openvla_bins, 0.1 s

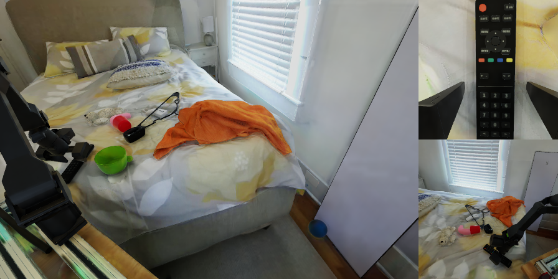R -536 83 811, 9 56 82, 100 -4 -8, 76. Camera 535, -8 -81 -58

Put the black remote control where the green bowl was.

128 129 129 128 128 128 224
